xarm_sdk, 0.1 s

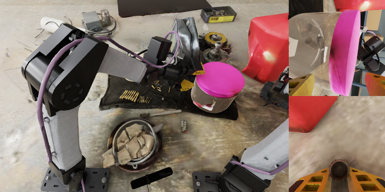R 334 -493 15, 53 -41 -74, -62 -78 -1, 19. L 323 -160 125, 8 -94 -34, 3 -34 94, 65. Camera -82 3 548, 60 4 -80, 4 -100 -2
right.set_servo_cartesian([333.6, -492.8, 14.6, -179.5, -42.3, -38.7])
right.set_gripper_position(171)
left.set_servo_cartesian([322.8, -159.6, 124.5, 109.9, 0.1, 4.8])
left.set_gripper_position(586)

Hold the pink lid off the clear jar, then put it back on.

right.set_gripper_position(0)
left.set_servo_cartesian([322.7, -159.8, 124.7, 109.8, 0.1, 4.6])
left.set_gripper_position(453)
